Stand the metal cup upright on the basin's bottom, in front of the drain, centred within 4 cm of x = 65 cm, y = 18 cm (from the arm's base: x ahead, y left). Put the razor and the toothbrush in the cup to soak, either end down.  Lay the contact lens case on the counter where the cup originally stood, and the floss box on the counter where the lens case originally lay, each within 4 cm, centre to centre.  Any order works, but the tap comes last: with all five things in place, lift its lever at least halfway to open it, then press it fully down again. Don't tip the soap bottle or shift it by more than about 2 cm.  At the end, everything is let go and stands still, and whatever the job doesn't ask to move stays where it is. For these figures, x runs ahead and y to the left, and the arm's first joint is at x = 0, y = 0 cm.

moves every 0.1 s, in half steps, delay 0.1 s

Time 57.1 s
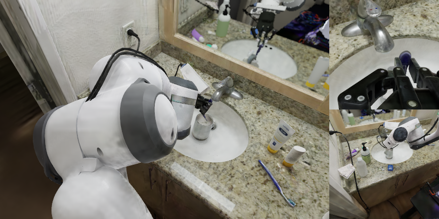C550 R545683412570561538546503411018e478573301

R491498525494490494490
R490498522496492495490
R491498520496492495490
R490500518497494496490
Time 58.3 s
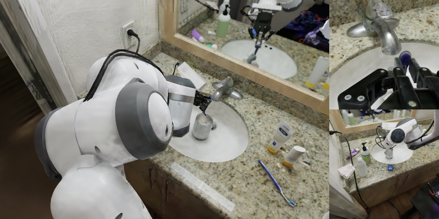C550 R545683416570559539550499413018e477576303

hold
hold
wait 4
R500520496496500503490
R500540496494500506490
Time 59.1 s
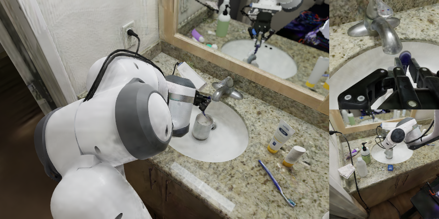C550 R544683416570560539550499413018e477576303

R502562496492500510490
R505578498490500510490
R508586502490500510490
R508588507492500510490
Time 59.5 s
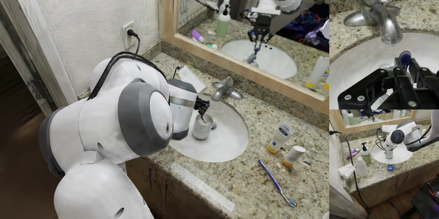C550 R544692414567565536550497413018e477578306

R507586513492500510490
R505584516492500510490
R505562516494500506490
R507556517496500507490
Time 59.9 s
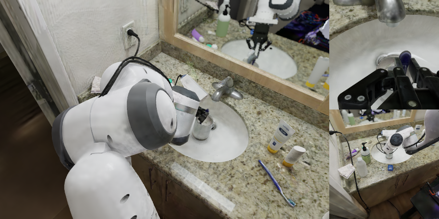C550 R544702413564569534549496413018e479582310

R505550516497500505490
R505550516496500507490
R504544514497500505490
R504540514
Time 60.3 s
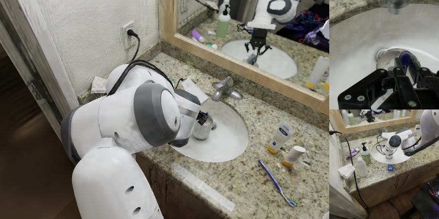C550 R544708414562572532549496413018e480586313

R504534514498498504490
R502534513498498504490e523518520
R503532511497500505490
R505532512
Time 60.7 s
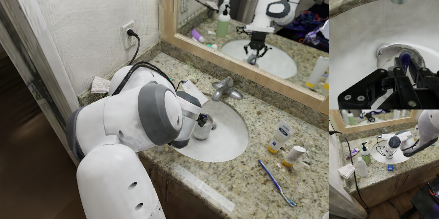C550 R544712414561573531550496413018e482588315

R508526511
R508522511
R504520509
R503518511498498499514
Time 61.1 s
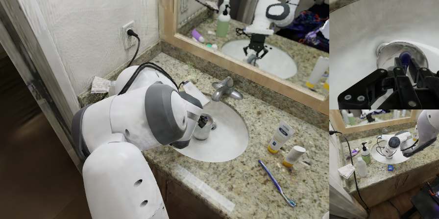C550 R545715414560574530549496413018e484589316

R503516511498500499510
R504514509497500501510
R505514507
R506512506
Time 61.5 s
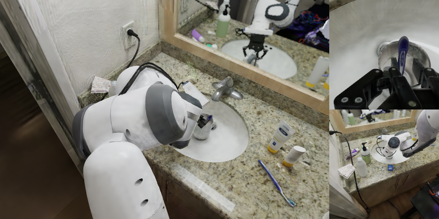C550 R544715415559575531550496414028e484589317

R507510504
R505506503
R504502502
hold
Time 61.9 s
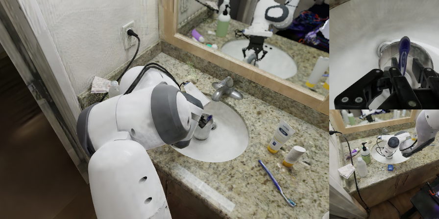C550 R545717416559575530550496413028e485590317

hold
hold
hold
hold
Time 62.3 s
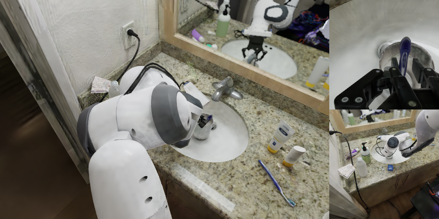C550 R545717416559575530550495413028e485590317

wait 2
R493484496
R486468492
R479450488
R471432482
R472426469501502503500
R474428452500506504500
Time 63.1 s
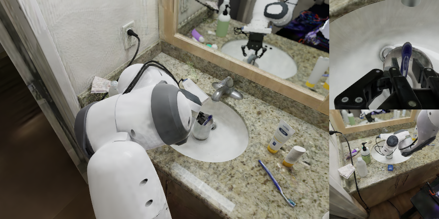C550 R544711417560574531550495413028e486587315

R496440427502520513500
R515452410503534520500
R535462394506548526500
R547468384507556529500
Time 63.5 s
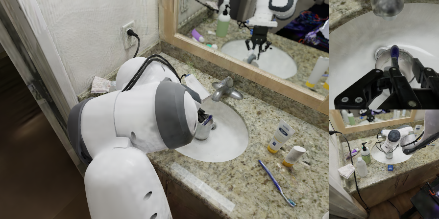C550 R545704411560576526540499408028e487579310

R553472378507562529500
R552474376508566527500
R549474376509568525500
R546474379511570522500
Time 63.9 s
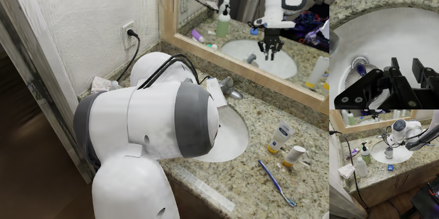C550 R557700394556583507506505400028e494572303

R545476381511570517505
R546476382510572515505
R547476384508572511500
R547476389508570507500
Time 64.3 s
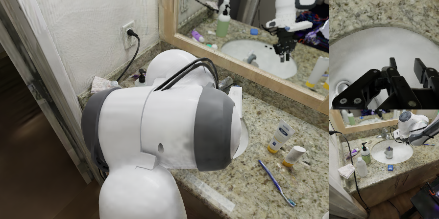C550 R567697379550586491471507404033e499568299

R547476393505570503500
R545478397506568501500e528478465
R546478400506568497500e528480470
R548478403506566494500
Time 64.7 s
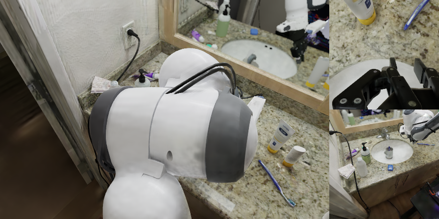C550 R576694364544586476442507419033e503566296

R541478413504562493500
R536478422502556492500
R530480437503548490500
R528482449503542490500
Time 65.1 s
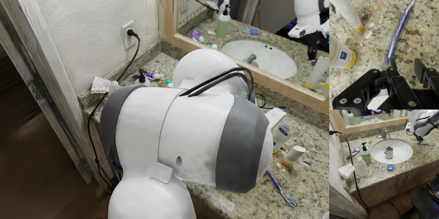C550 R582692353539585465424508435033e505565294

R515486467502528492500
R507488483503518495500
R502492492503512495500
R500492496503510495500
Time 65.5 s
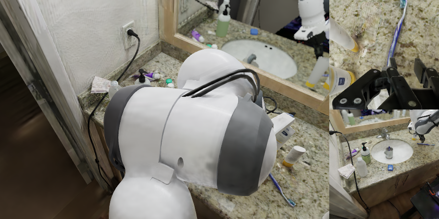C550 R585691348537584461418510444033e506565294

R500492496503510495500
R499492497503508495500
R499494497502506496500
R499494497
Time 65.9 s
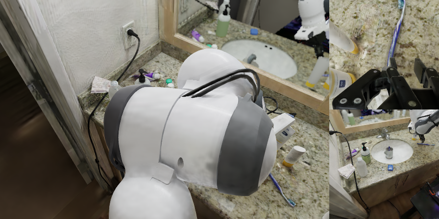C550 R585691348537584460416511447033e506565294

R498496499
R498496499
hold
hold
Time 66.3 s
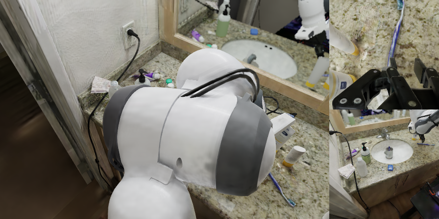C550 R585690348537584460416512448033e506565294

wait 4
R512516495
R524528490
R535544485
R543558485
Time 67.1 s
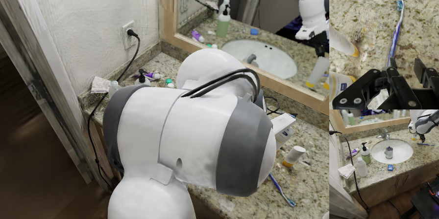C550 R586690347537584460415512448033e506565294

R542564486
R538564489
R529558493
R523554495503496504500
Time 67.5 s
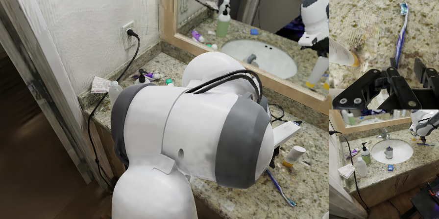C550 R591696343537583459415513450033e507567297

R516544500503496504500
R512536502503494504500
R511528506503494504500
R508526507503494504500
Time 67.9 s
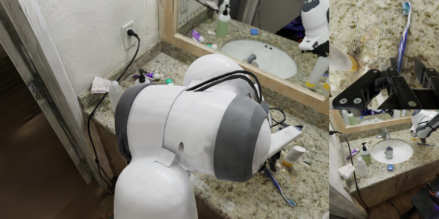C550 R592699342537583458414513450033e508569300

R508524507503494504500
R508524507503494504500
R507522504503496504467
R504516502501498503467
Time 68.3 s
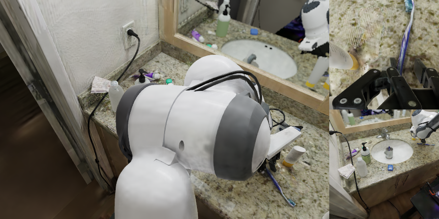C550 R593701343537584460415513449032e508570300

R502508501501498503471
R499502502499500502480
R498498504500500500489
R498498504500500500490
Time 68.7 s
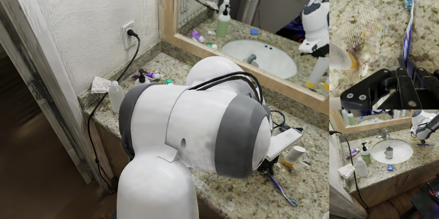C550 R594703343537584460416512448011e509570301

R498498504500500500490
R498498504500500500490
R499498502
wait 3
R495478504
R493458508
R490438510
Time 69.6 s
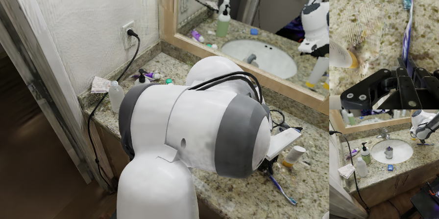C550 R593702344537584461416513448011e509570300

R484422509
R485434503
R489452494
R495472488
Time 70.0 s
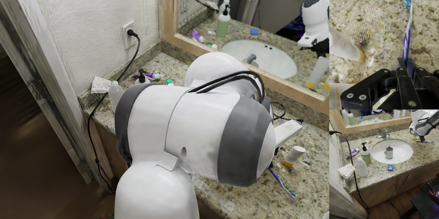C550 R591695347536585462415512448011e508567298

R500482484
R502486483
R502486483
R500486487
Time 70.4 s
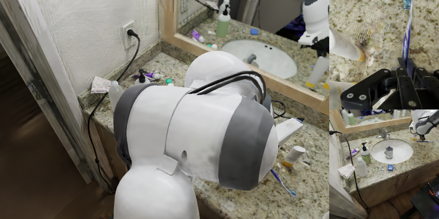C550 R592694346536585461415512448011e508567296

R500490491
R498494495
R497498496
R497500496
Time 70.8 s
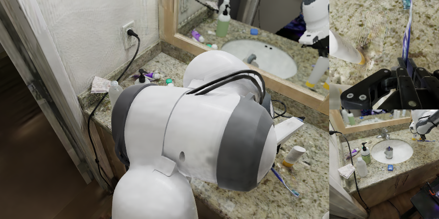C550 R592692346537584460416512447010e508566296

hold
hold
hold
hold
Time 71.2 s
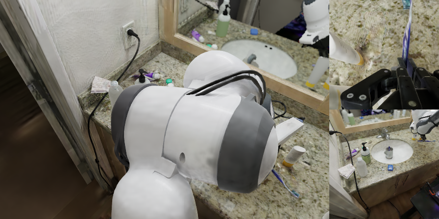C550 R591692345537584460416512447010e507566295

hold
R492492514510506494490
R484482525517512489490
R471470545530520482490
R461462559540524476490
R454458568548528474490
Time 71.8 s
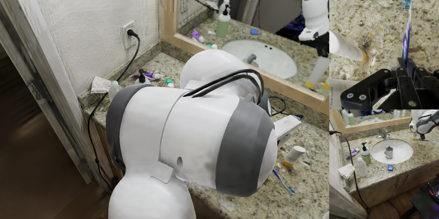C550 R589689349539584464414521454010e506564293

R449458572553532474490
R446460573556534476490
R448462574558536477490
R448466574560536478490
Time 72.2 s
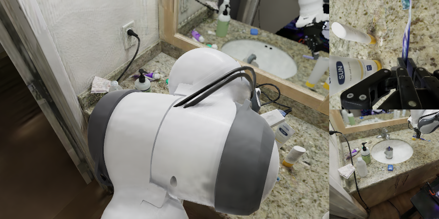C550 R581681361548585480413545480010e503560286

R450468575561536481490
R451472573560534482490
R454476573559532484490
R454480571557530488490
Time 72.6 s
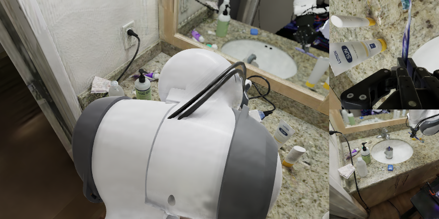C550 R574677371555583494417555506010e502558282

R457484570556530489490
R457486570555528491490
R458488573554526493490
R457492575554526493490
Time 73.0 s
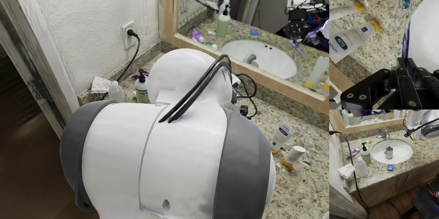C550 R566674381560579509423555534010e499558281

R458494577554524493490
R458500586557526492490e461522542
R455504594558526493490e450530555
R455508603561526492490
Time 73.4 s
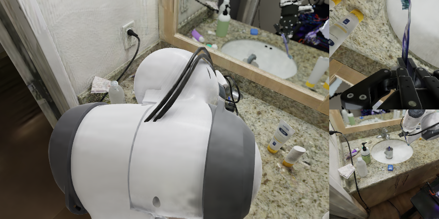C550 R557672391564573524432541561010e495559283

R453512611563526493490
R455518608560522494490
R460520603556520494490
R471520591546516495490
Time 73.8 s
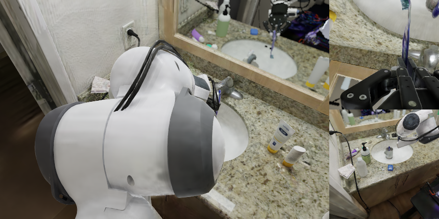C550 R548673403569564536441519579010e488563289

R478518582539512496490
R491512563525506496490
R499508547516502495490
R504504534509498496490
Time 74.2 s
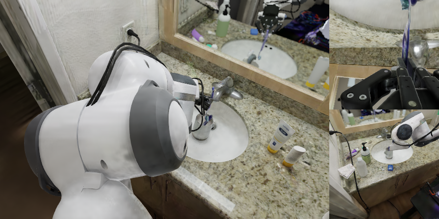C550 R545675409571557540447507584010e481568294

R505504528505496496490
R504504525
R503504524
R502506522
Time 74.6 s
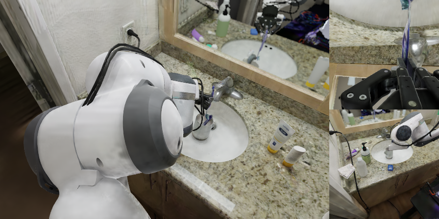C550 R545675411571556541446506584010e479569295

R501506514
R502504508e502504508
R503502504
hold
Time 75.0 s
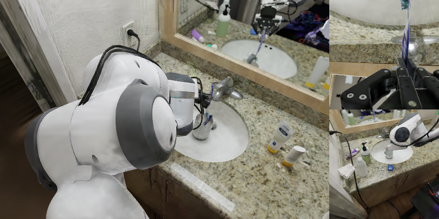C550 R546676413572555543445507583010e478571297

hold
hold
R497500496
R496498495
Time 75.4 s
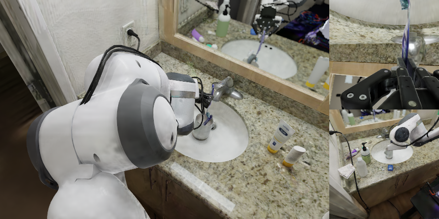C550 R546676414572555543445507584010e478571298

R496496495
R497496496
R498496495
R501496494
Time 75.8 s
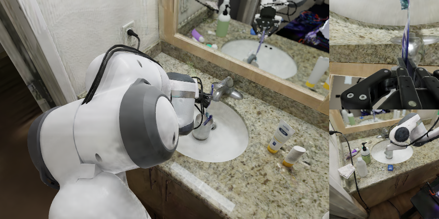C550 R546676414571555543445506583010e479571298

R501498494
R501500494
R501502494
R502504492
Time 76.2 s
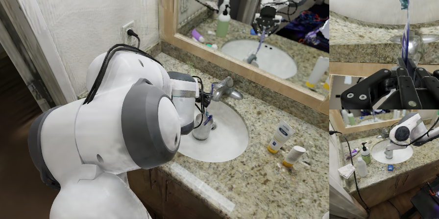C550 R546675414571555543445506583010e479570297

R501502494
R500502496
hold
hold
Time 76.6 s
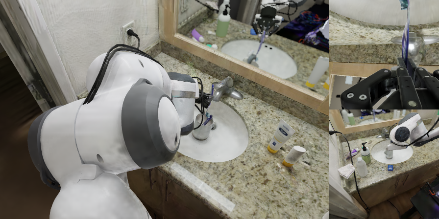C550 R546676413572555543446506584010e479571298

hold
R498518499497500501490
R499538497
R501560498496500503491
R504574502494502503491
R505586507495502504491
R505592512497500505491
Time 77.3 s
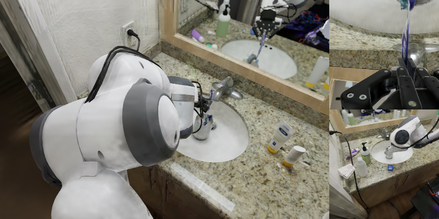C550 R545682411571557540446509583010e479572299

R504594518497500505491
R502602517497500505491
R506582519
R506572522500502504491
